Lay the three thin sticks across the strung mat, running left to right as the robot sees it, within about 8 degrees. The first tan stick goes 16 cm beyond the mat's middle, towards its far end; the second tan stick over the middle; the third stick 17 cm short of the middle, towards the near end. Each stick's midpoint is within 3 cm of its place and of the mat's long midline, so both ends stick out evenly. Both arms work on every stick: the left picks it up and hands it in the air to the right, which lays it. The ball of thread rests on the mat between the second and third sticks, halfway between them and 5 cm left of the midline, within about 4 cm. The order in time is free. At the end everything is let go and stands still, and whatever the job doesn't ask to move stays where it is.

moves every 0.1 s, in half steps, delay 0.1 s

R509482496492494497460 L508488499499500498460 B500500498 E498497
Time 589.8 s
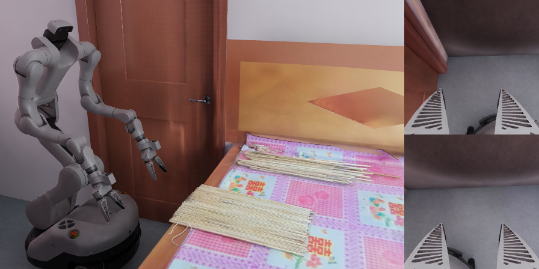C520 R398756667544588481458502409119e295646723 L445755775543587477457497410119e340646829 E500533

R518464491483488494460 L516476498498500496460
R525446483473482492460 L523466497498500494470
R531436481470478491466 L527462498497500493495
R540416477460472486474 L538446497496500491500
R547400472453468485495 L548432496495498487500
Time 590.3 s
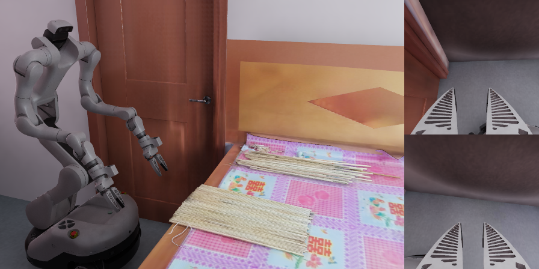C520 R406743664553580472471486405042e288645721 L450747774547585475457498410070e340646829 E500533

R550396473452466483500 L553422493494498485500
R551394471450466484500 L555418491492500486500
R552394474450464484500 L555416493492500486500
R553394476452464483500 L558416494494500485500
R553392476450464484500 L558416489494500485500
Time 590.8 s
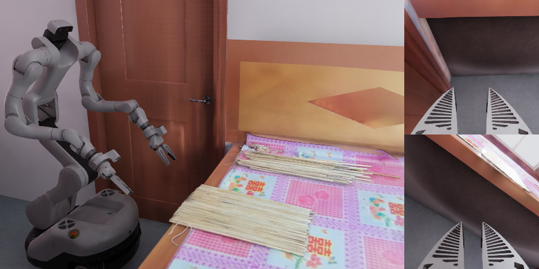C520 R420716658574556462493449414039e277644710 L464728772557577472457498410070e341646830 E500533

R554392478450464484500 L561414490494498485500
R556390477449464482500 L561414490494498485500
R560388478449462482500 L559412491492500486500
R559390480450462484500 L559412491492500486500
R560388478449464482500 L559412491493500483500
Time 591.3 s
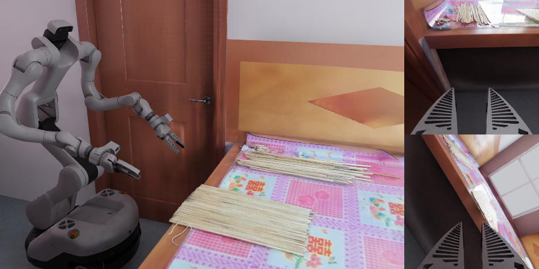C520 R434689653591528470506418444039e273640690 L478708770566568468458499409070e346646830 E500533

R559386476449464482500 L557416487493500483500
R558386474449464482500 L558416489494500485500
R551400477455468484500 L548430491495500487500
R544414480462474487500 L536444494496500491500
R535432486470480491500 L527458493495500493500
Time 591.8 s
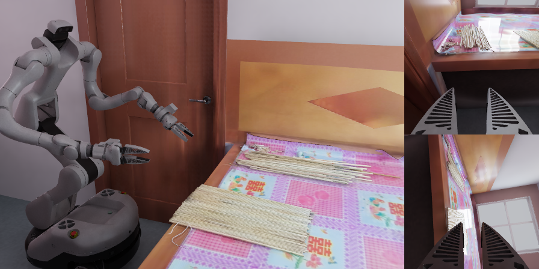C520 R447663648599506491504402483039e279634671 L491690768574558466458500409070e352646829 E500533

R530444490475484491500 L524462495495500493500
R517468495487490495500 L514478497
R508486499 L507486497
R502496504 L504492498
L504494498
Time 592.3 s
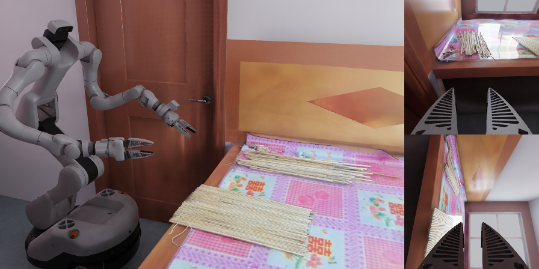C520 R452654646600500500500400496039e285631665 L495685768576555465458499409070e354645829 E500533

L504494498
L504494498
L502496499
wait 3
B505499500
B510498500
B514497501
B518496501
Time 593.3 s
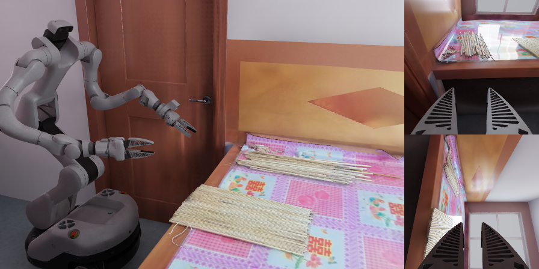C520 R453654646600500500500400497039e285630664 L495684767576555465458499409070e354645829 E500533

B520495501
B521494500
B522494500
B522494500
B522494501
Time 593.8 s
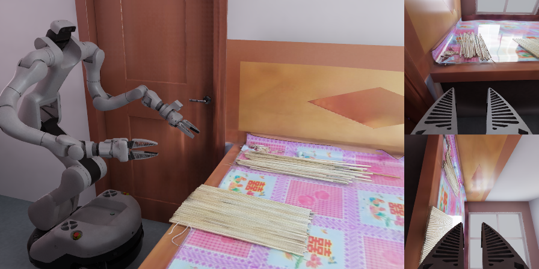C520 R457654643600500500500400497039e290630661 L500684764576555465458499409070e359645826 E500533

B522494501
B521494501
B521494500
B521494500
B521494501
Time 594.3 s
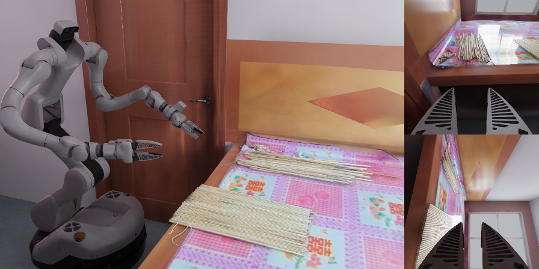C520 R462654640600500500500400497039e295630657 L505684761576555465458499409070e364645822 E500533

B521494501
B521494500
B521494500
B522494501
B522494501
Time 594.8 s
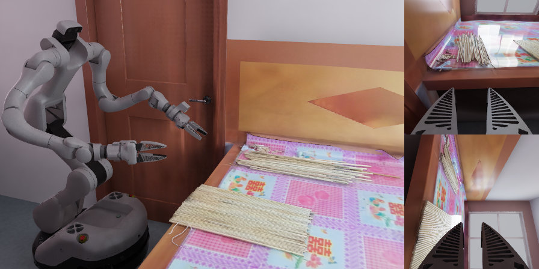C520 R467654636600500500500400497039e300630654 L510684757576555465458499409070e369645818 E500533

B522494501
B522493501
B521493501
B521493501
B521494501
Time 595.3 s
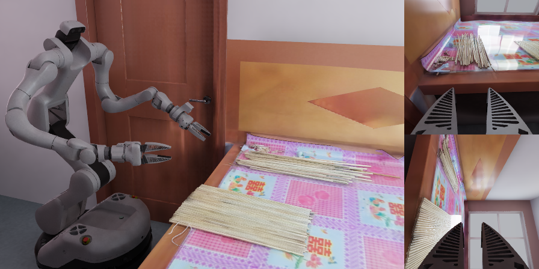C520 R473654633600500501500400497039e305630650 L516684754576555465458499409070e374645815 E500533

B521494501
B521494501
B521494501
B522494501
B522494501
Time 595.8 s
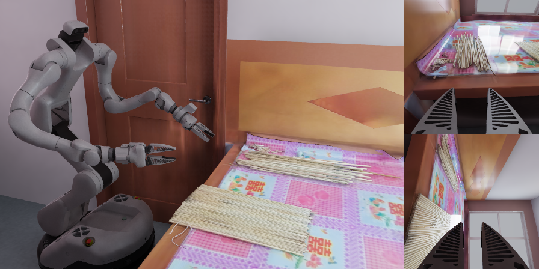C520 R478654629600500501500400497039e311630646 L521684750576555465458499409070e379645811 E500533

B522494501
B522494501
B521494501
B521494501
B521494501
